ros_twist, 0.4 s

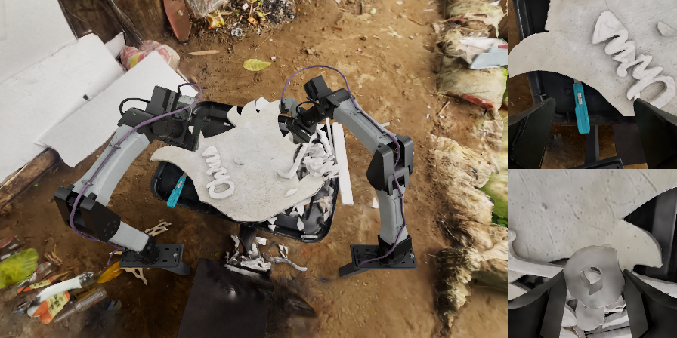R 423 -120 126, 13 55 -82, 96 -28 -4, 57. L 334 272 218, 49 -17 -86, -35 -94 -1, 85. Camera -150 19 961, 46 3 -89, 1 -100 -2

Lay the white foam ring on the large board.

right_twist: {linear: {x: 0.000, y: 0.000, z: -0.001}, angular: {x: 0.00, y: 0.00, z: 0.00}}
right_gripper: {position: 0.036}
left_twist: {linear: {x: 0.000, y: 0.000, z: 0.000}, angular: {x: 0.00, y: 0.00, z: 0.00}}
left_gripper: {position: 0.086}
